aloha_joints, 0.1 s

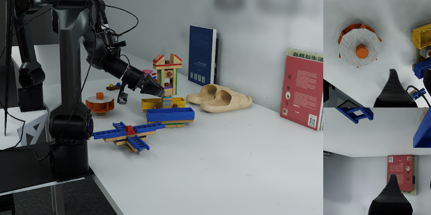R joints 56 99 -54 -67 67 -60, 324 -152 139, 78 -40 -49, 43 90 -6, 47. L joints -39 85 -74 -3 66 -97, 250 84 181, 18 -22 -96, 82 -51 27, 40. Camera -200 -1169 451, 44 84 -30, 89 -46 1
[-0.676, 1.479, -1.288, -0.046, 1.157, -1.692, 0.40, 0.978, 1.724, -0.937, -1.170, 1.176, -1.044, 0.47]

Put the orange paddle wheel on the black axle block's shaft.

[-0.589, 1.443, -1.207, -0.172, 1.162, -1.687, 0.40, 1.060, 1.762, -0.954, -1.278, 1.187, -0.983, 0.48]
